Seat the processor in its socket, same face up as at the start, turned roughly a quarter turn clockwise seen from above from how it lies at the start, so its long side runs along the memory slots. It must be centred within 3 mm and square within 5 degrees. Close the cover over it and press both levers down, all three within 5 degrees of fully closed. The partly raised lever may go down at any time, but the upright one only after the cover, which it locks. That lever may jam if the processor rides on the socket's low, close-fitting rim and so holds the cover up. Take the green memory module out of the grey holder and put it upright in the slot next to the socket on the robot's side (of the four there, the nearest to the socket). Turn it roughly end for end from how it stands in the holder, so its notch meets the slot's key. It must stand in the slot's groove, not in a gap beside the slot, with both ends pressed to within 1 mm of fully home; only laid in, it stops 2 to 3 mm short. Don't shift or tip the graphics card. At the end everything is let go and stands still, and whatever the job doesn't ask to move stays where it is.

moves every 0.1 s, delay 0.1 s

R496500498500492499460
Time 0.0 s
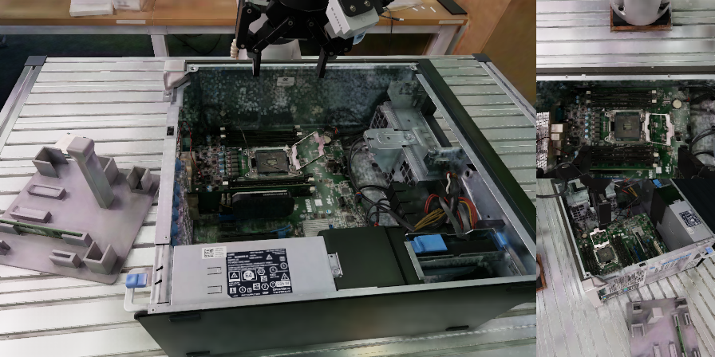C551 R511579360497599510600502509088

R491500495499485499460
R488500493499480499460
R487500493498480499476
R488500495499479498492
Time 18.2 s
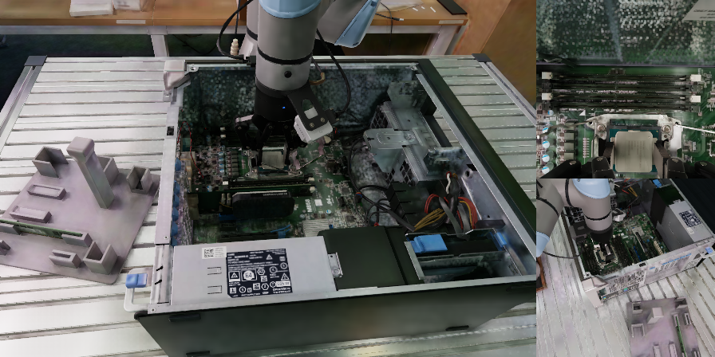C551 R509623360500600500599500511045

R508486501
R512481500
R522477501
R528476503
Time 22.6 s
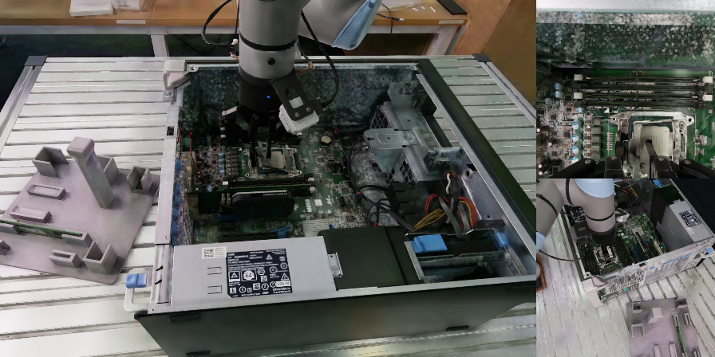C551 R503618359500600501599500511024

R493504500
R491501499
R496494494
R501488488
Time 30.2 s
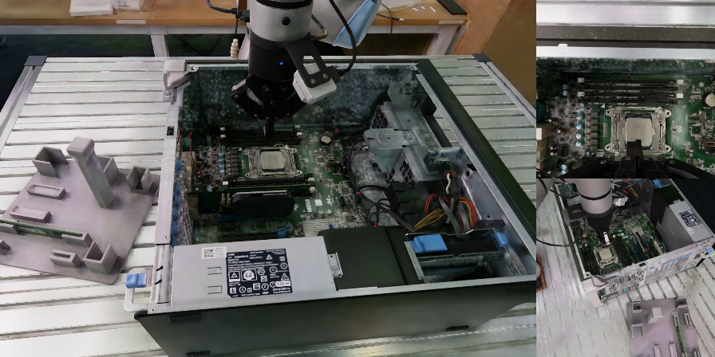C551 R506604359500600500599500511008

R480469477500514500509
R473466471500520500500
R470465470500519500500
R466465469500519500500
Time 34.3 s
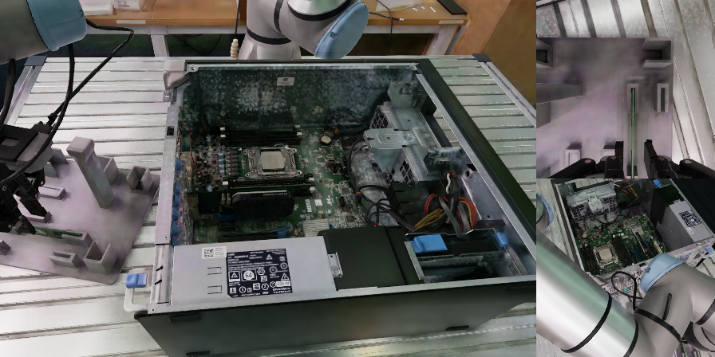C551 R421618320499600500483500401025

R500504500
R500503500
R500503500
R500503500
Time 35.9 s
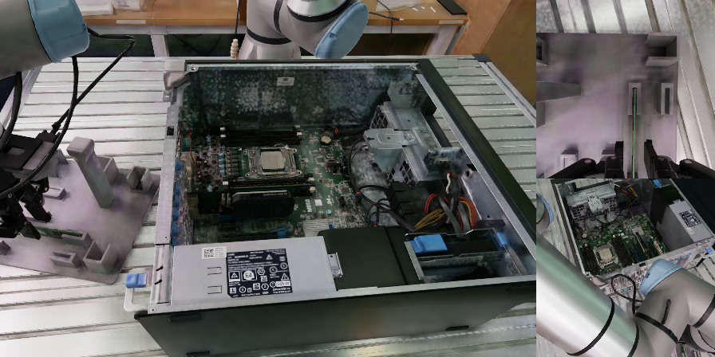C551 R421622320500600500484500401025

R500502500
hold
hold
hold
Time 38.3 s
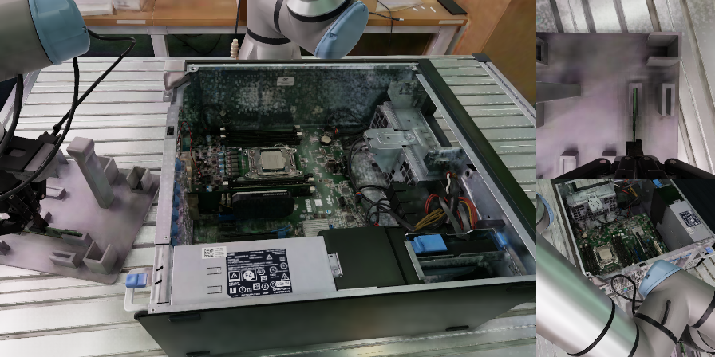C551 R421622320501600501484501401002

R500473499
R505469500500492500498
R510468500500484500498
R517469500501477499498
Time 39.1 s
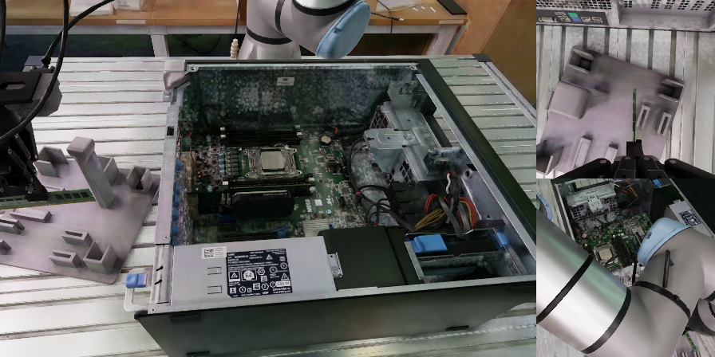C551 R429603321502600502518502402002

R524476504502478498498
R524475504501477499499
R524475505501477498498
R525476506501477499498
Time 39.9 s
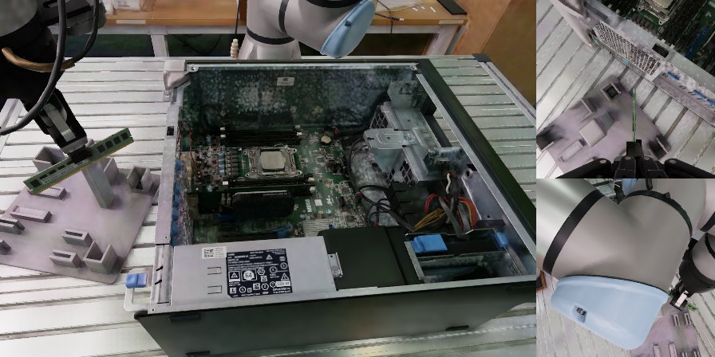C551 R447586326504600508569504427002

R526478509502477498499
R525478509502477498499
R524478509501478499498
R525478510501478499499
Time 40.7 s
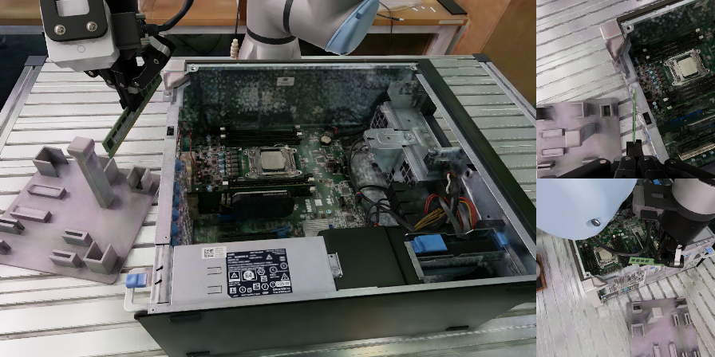C551 R465570333502599513597502477002

R525479513502478499499
R522481512501478498499
R518483510501477498499
R510490506501485499499
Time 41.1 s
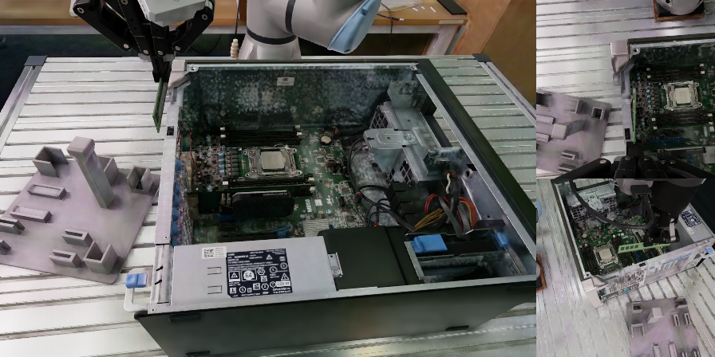C551 R474563338500599515600500505002

R504495503501494500498
hold
hold
hold
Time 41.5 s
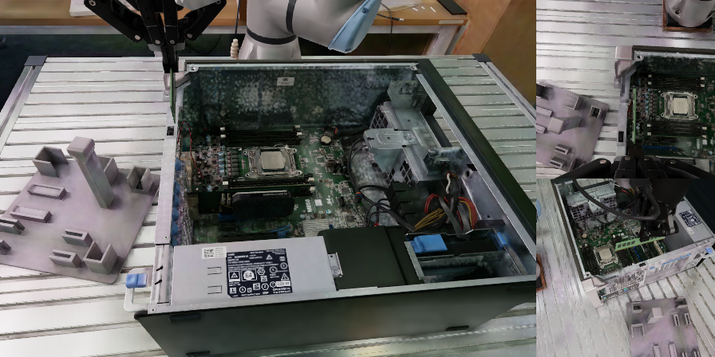C551 R475562339499599516599499514002

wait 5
R501502500500499500499
R503506501500495499498
R506513503500490498499
R510520505501485497498
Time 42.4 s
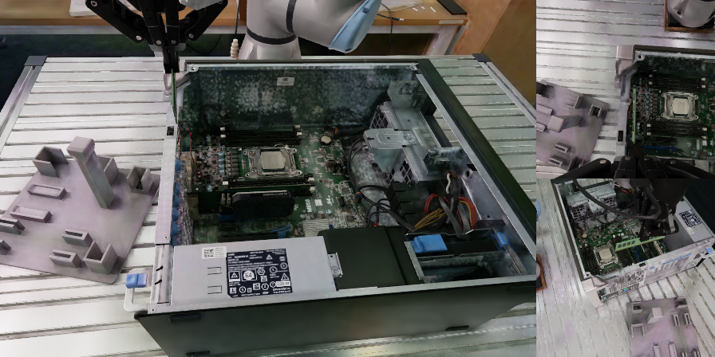C551 R476563339499599516598499518002

R513525507502481497498
R515530509503478496499
R517534512503474495499
R519537515503472495499
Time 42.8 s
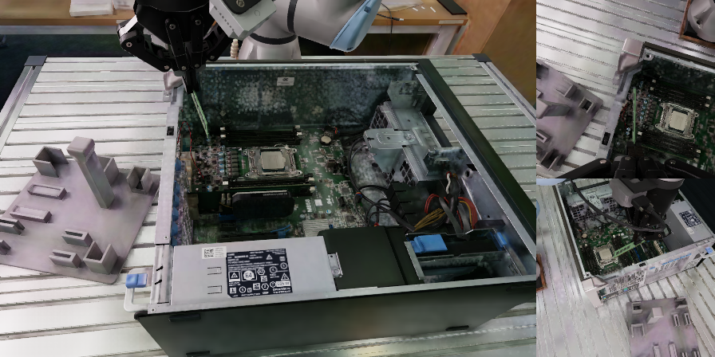C551 R481572342499598518591494541002

R521539517503469494499
R522540519503468494499
R522541521503467493499
R523540524504467493499
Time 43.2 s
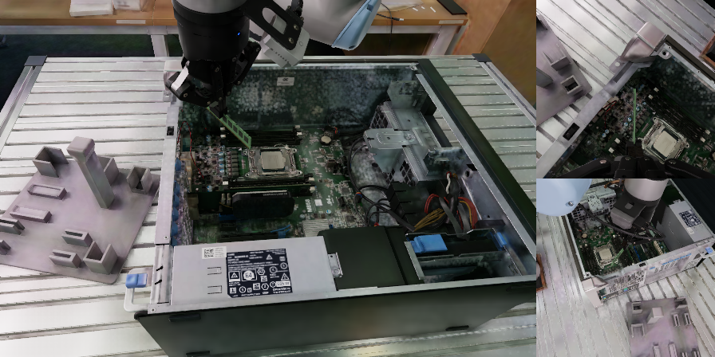C551 R488586348498598521567485573002

R523539525504467492499
R522537526504468492499
R521535526503470493499
R519532526503473494499
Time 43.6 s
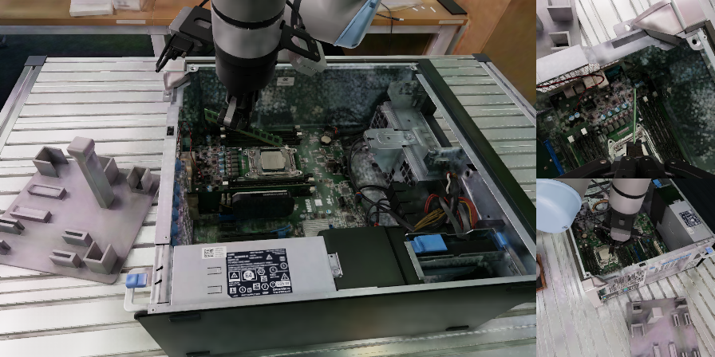C551 R496600357498597525530477592002

R517528524503475494499
R514524522503479494499
R512519518502482495499
R509514514501487496499
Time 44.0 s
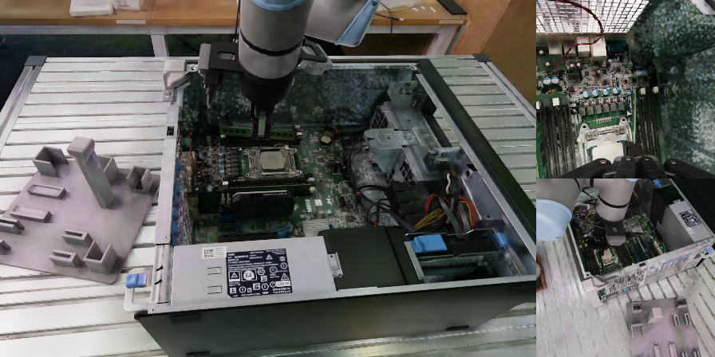C551 R502610365497596528499472596002

R506509509501492498499
R503504505501497499499
R501502502
hold
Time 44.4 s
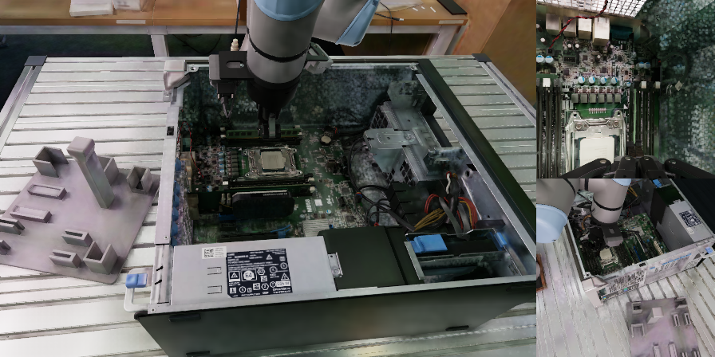C551 R504612368497596528489471595002

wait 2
R500502501
R500502502499500500499
R501502503498500500499
R500502502497500500499
R500502502
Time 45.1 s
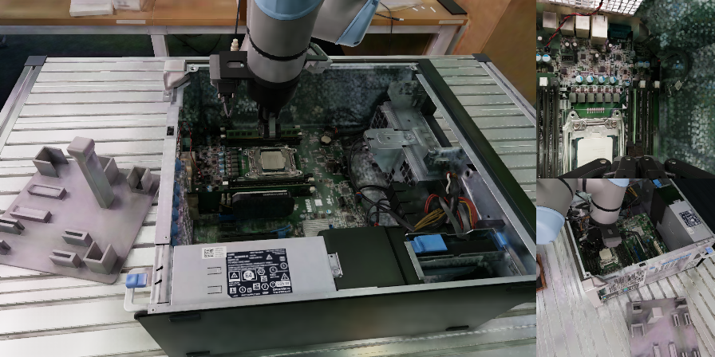C551 R504613369497596527489473596002

R500502502498500499499
R501501502
R500501502497500499499
R500502501
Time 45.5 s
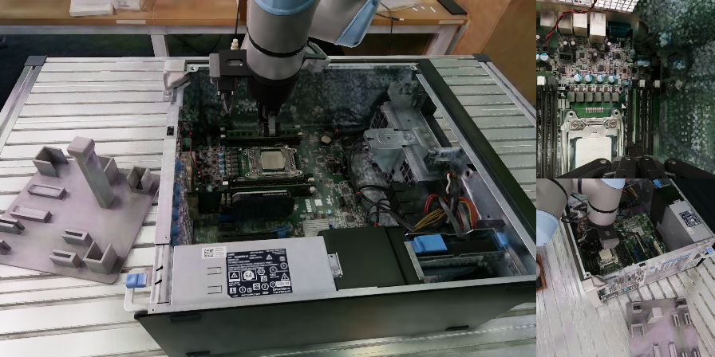C551 R504614369498597525489475596002

R500502501
R500502501499500500499
R500502502498500500499
R500502501
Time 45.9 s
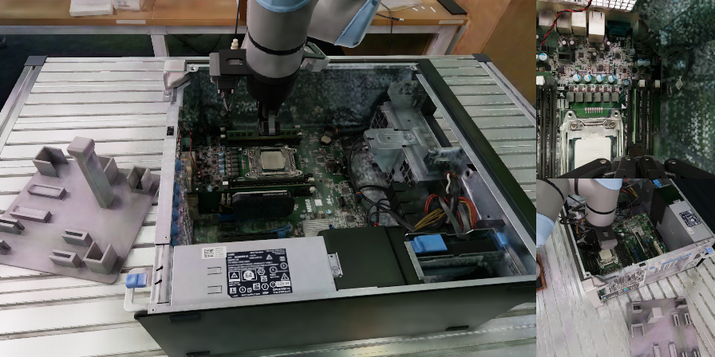C551 R504614370498597523489477597002

R500502500
hold
R500502501
R500502501499500500499
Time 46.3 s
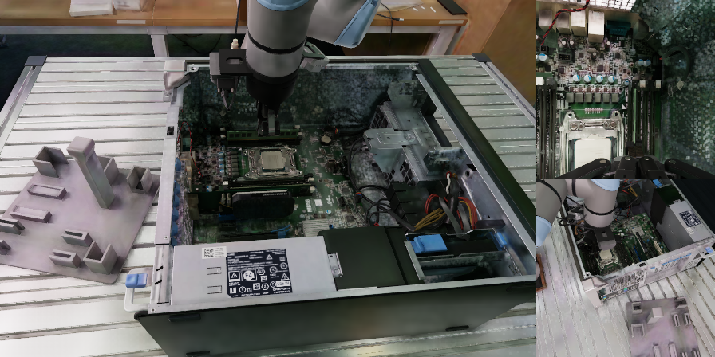C551 R504615370498598522489478597002

hold
hold
R500501500
hold
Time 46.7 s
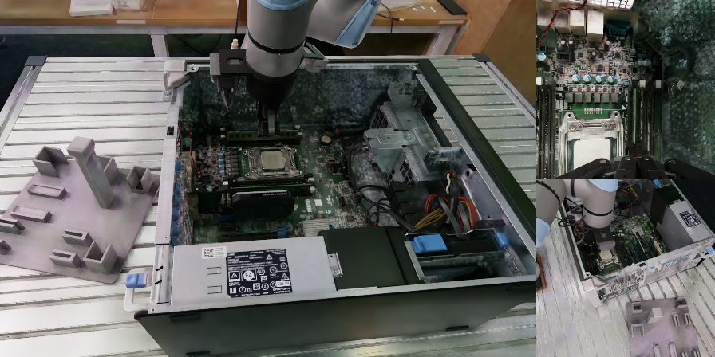C551 R504615370498598521489479597002

R500502500
R500501501499500500499
R500502501
hold
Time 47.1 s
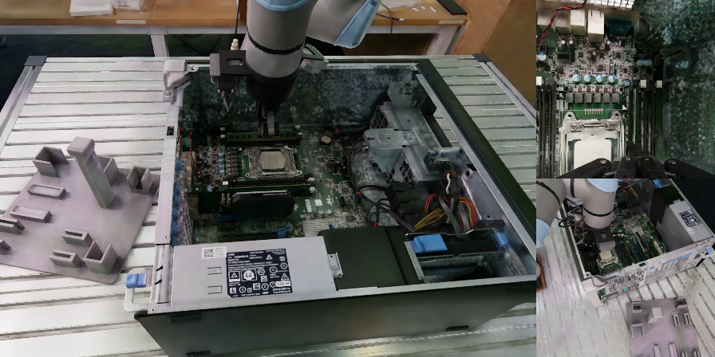C551 R504616370498598520489480597002

hold
R500501501
R500502501499500500498
R500502501
hold
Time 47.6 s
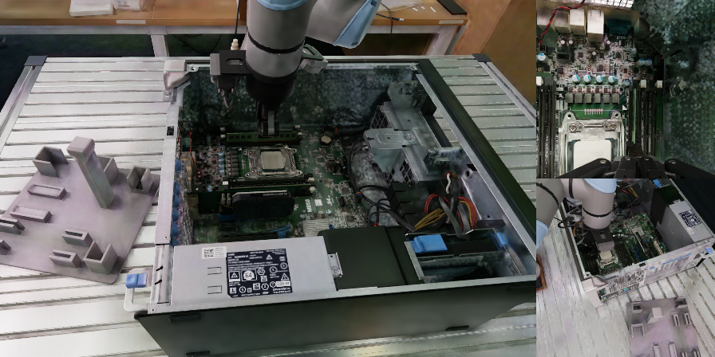C551 R504616370498598519489481598002

R500500500
hold
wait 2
R500500500500500500514
hold
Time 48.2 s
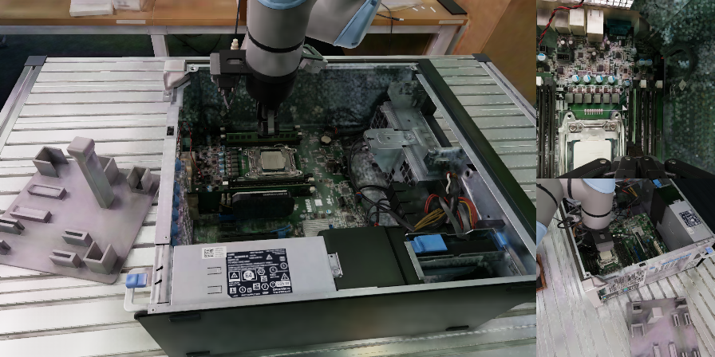C551 R504616370498598519489481598002

hold
R500500500500500500492
R500500500500500500490
R500500500500500500491
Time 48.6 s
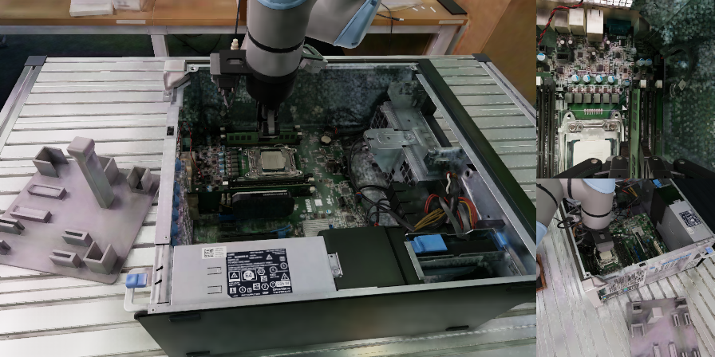C551 R504616370498598519489481598011

hold
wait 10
R500498499
R501497498501500500495
R501497498501500500514
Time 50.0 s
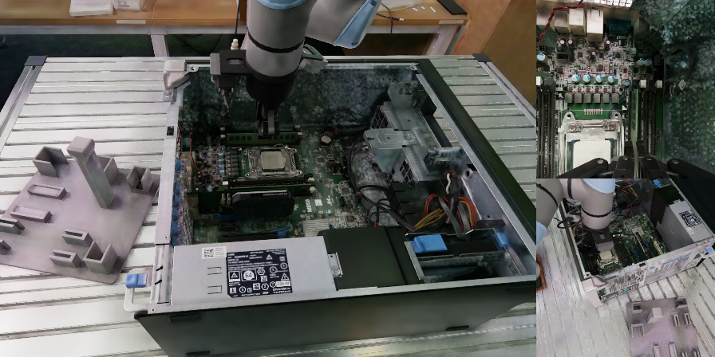C551 R504616370498598519489481598006

R501498498
hold
R500499500500500500491
R500500500500500500486
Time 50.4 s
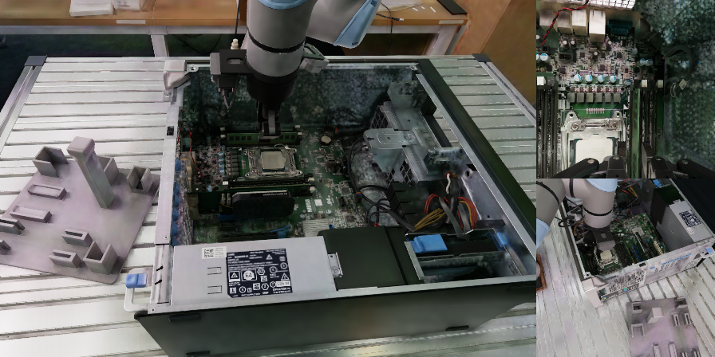C551 R504616370498598519489481597020

R500500500500500500487
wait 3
R501500500
R501501501
R501502501
R500502501
R500502500
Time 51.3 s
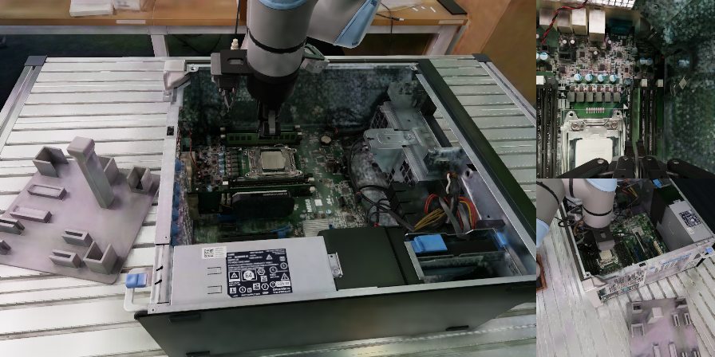C551 R505616370498598519489481598006

R500502500
R500502500
R500502501
R500502501
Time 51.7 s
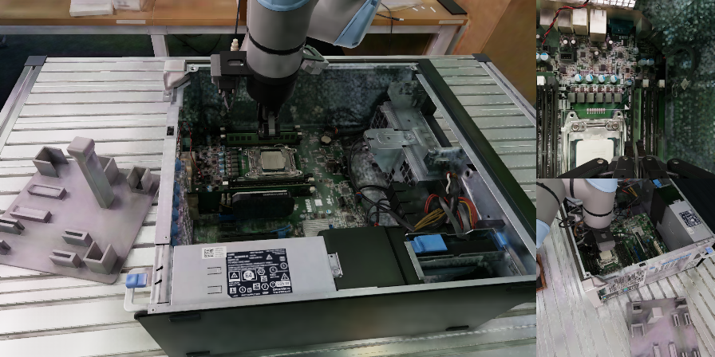C551 R504616369498598519489481598006

R501503501
R501503501
R501503501
R501502502
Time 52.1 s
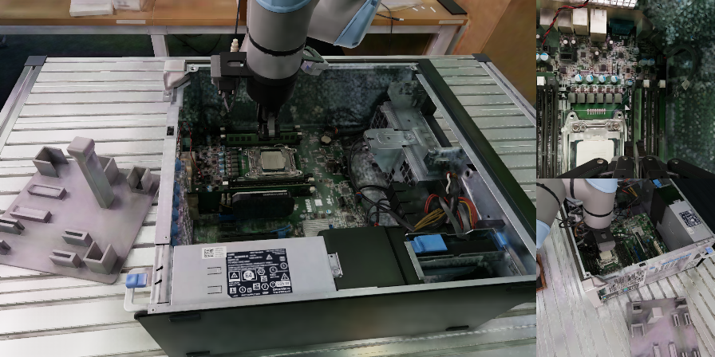C551 R504617369498598519489481598007

R501502502
R501502502
R501503502
R501503502
R501502502
R500500500
R500500500
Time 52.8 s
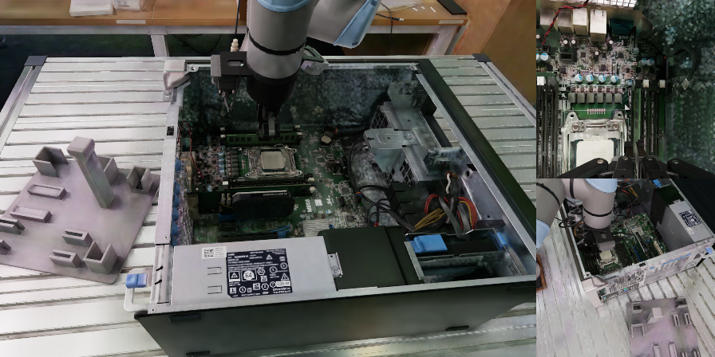C551 R504617369498598519489481598006

R501494501
R501491500
R501491500
R500496500
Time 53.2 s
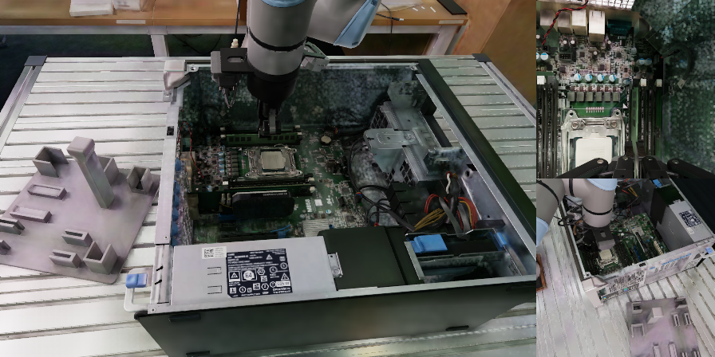C551 R505615370498598519489480597006

hold
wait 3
R500498498503500501494
R501496495506500501514
R501491491507500501500
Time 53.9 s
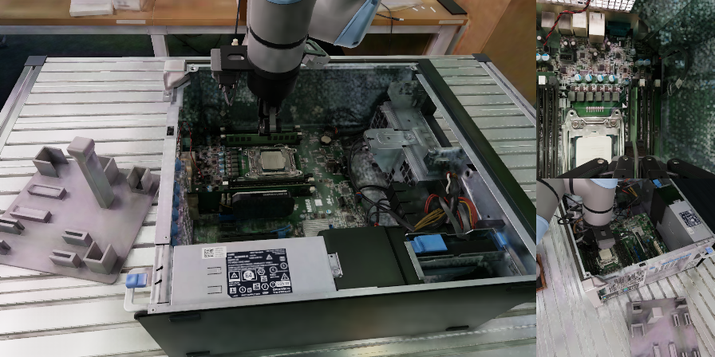C551 R505614369498598521489479597004

R502488489507500501500
R503481486503500501491
R504476484500500500486
R504467485494500499487
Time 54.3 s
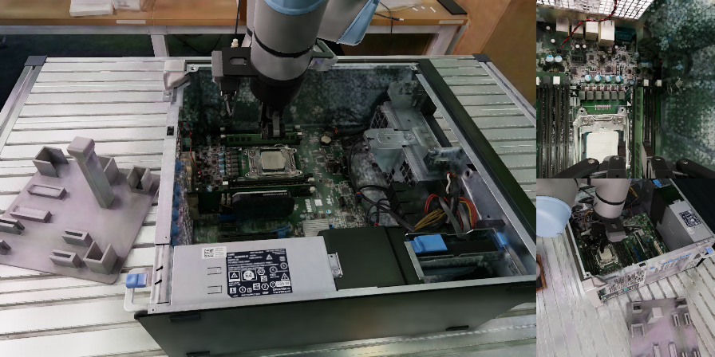C551 R505609365497596528490472595013

R504462486492500499500
R503457489490500499500
R502455491490500499500
R502455494489500499494
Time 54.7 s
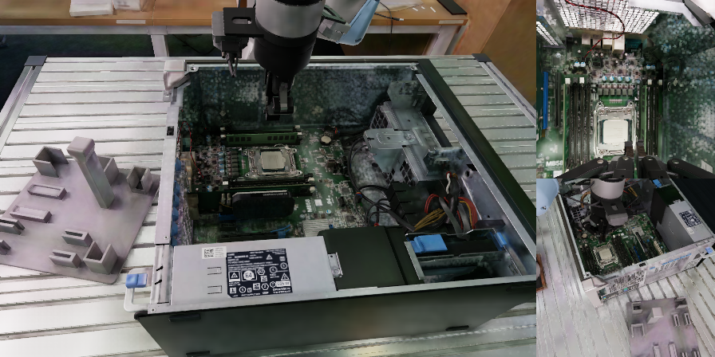C551 R507595361498598518489482598006

R502456495489500499514
R502463497489500499500
R501468497489500499500
R501482499493500499491
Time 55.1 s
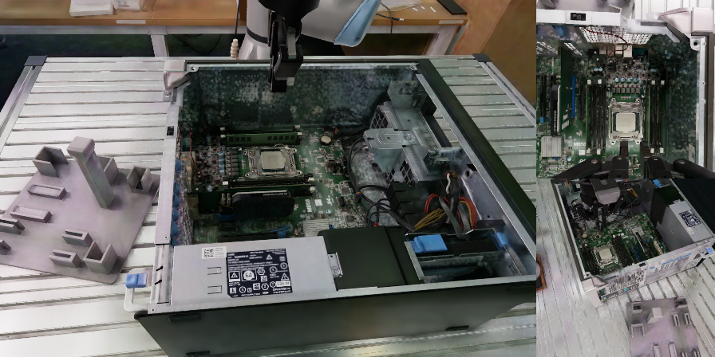C551 R508580359499600504489496599018

R500493499497500499486
R500500500500500500487
hold
hold
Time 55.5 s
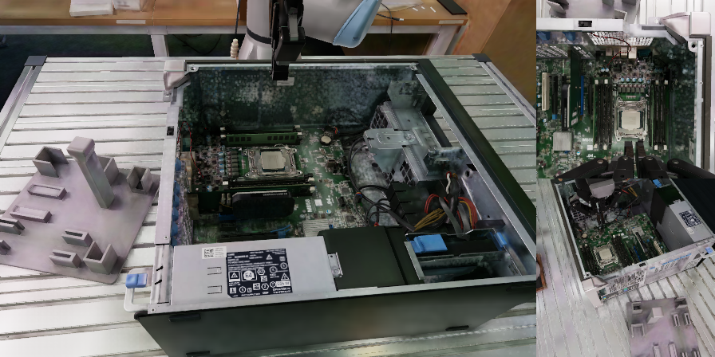C551 R508577359500600500489500599006

hold
hold
R500500499500500500540
R500500500500500500540
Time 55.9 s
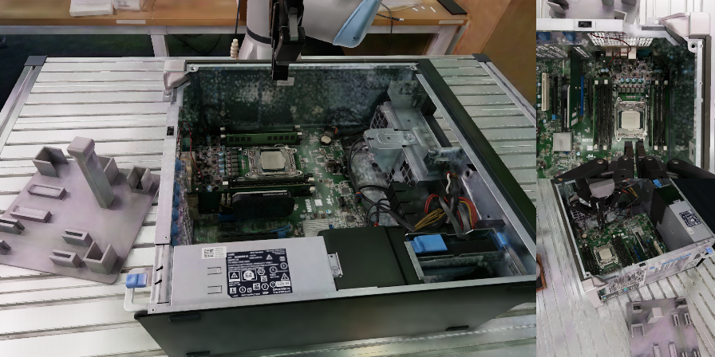C551 R508577359500600500489500599007

R500500500500500500540
R500499500500500500540
R500500500500500500526
R500500500500500500513
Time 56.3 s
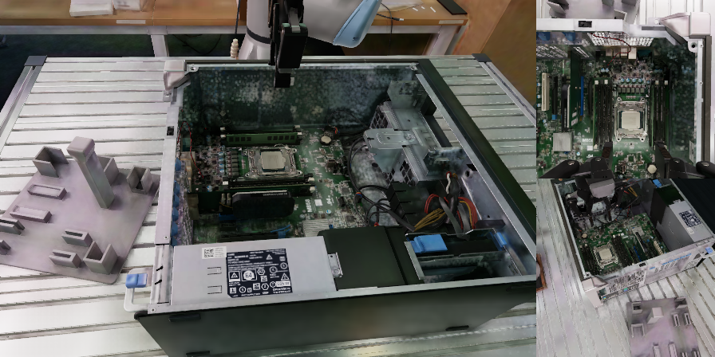C551 R508577359500600500489500599054

hold
hold
hold
hold
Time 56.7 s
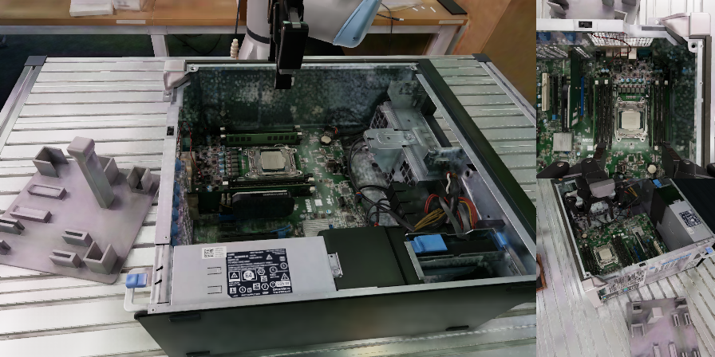C551 R508577359500600500489500599060

hold
hold
hold
hold
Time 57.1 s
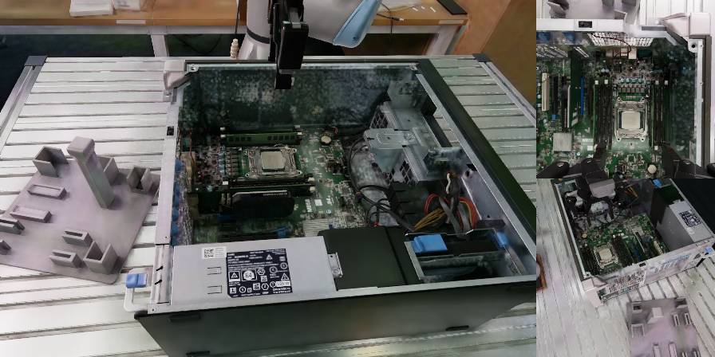C551 R508577359500600500489500599060

hold
hold
hold
hold
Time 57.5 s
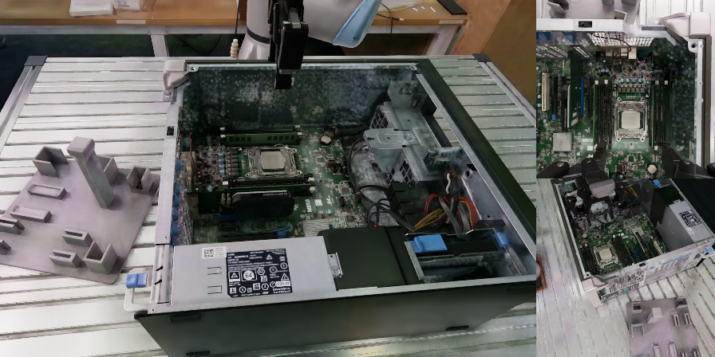C551 R508577359500600500489500599060

done
